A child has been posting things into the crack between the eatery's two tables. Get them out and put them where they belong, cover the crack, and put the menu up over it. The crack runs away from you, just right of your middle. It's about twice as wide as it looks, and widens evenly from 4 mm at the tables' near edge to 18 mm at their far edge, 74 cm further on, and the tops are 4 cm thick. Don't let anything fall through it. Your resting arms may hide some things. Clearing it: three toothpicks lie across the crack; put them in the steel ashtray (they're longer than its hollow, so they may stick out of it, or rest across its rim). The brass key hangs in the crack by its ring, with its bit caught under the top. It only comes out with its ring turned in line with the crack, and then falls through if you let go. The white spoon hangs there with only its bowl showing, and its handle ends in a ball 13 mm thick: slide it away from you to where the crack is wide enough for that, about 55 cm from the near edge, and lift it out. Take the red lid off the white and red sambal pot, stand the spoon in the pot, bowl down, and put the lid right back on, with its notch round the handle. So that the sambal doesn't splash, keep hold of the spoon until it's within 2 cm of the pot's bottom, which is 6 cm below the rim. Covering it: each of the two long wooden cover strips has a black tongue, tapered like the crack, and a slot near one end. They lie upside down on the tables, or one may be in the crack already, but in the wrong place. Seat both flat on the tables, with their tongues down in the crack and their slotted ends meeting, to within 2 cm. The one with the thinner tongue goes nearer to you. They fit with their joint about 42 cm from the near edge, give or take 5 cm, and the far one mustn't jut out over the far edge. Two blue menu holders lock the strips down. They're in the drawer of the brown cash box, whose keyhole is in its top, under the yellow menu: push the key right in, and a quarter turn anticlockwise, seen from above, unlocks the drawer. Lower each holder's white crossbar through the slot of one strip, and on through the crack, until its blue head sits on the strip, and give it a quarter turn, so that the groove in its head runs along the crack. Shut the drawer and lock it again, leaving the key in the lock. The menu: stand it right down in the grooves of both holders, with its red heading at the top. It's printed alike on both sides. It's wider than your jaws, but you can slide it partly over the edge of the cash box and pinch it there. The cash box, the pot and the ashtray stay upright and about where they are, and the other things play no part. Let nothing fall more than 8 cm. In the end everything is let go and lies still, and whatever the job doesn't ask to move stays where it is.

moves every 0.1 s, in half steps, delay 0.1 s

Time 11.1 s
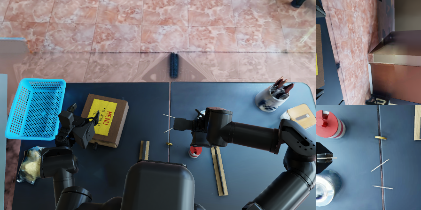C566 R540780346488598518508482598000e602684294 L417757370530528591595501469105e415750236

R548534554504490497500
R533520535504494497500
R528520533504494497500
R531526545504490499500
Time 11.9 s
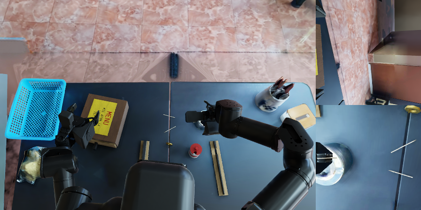C566 R552790362487597522494477597000e600687295 L417757370530528591595501469105e415750236

R536528542504492497500
R530524533504494497500
R517514517
R510518508
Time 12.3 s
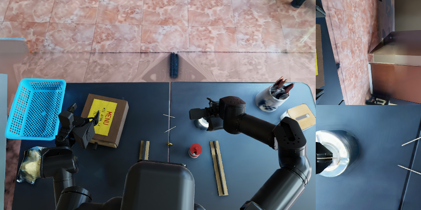C566 R558795369487596523489475596000e598689297 L417757370530528591595501469105e415750236

R503522506
R503524506
R505518505500498500500
R505514503
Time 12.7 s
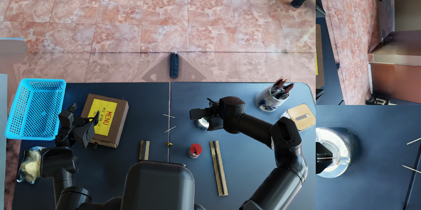C566 R558798370487596523489475596000e597691298 L417757370530528591595501469105e415750236

R505512503
R502512502
R502510502
R503510504
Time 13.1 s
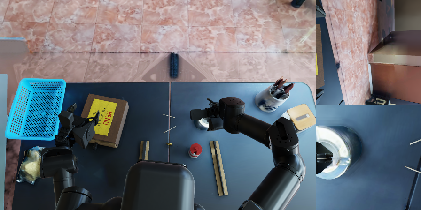C566 R559801371487596523489475596000e596693298 L417757370530528591595501469105e415750236

R503508504
R500504502
hold
hold
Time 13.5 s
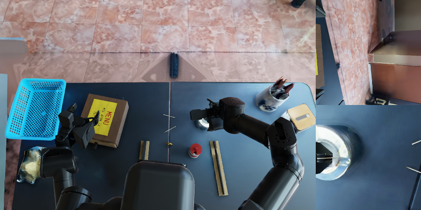C566 R559802371487596523489475596000e595694298 L417757370530528591595501469105e415750236

hold
hold
R500500502502498500515
R500500500502498500515
R500500498500500500512
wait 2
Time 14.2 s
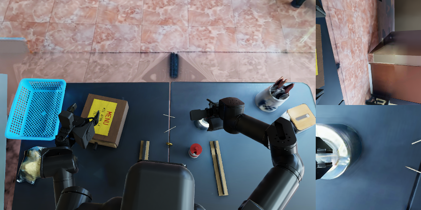C566 R559802371487596524488475596013e596693298 L417757370530528591595501469105e415750236

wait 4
R502486500
R502470500
R473464497497494496500
R444468492495488495500
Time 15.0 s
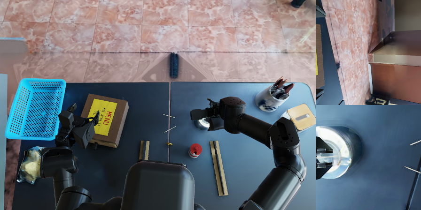C566 R559798370488597522488476596013e596691299 L417757370530528591595501469105e415750236

R446480494495488497500
R448494491495488495500
R443506488493486493500
R422510484493480493500
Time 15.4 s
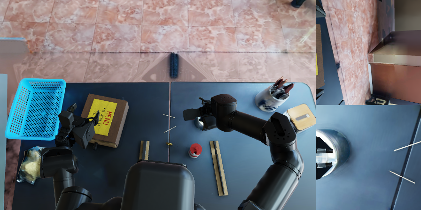C566 R547796367490598516478482596013e591690302 L417757370530528591595501469105e415750236

R424510485492482491500
R428510485492484491500
R426508487493484493500
R428510487492482491500
